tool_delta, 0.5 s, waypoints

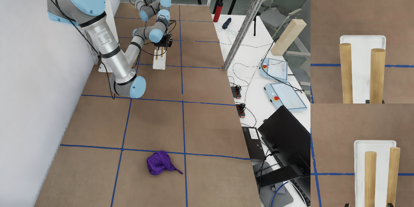R 63 789 1075, 2 96 26, -100 0 8, 59. L 67 801 1146, -2 97 -25, 100 0 -8, 16. Camera 1005, 0 82 57, 100 -1 0

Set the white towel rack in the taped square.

R502500513500500500442 L500500500500500500484
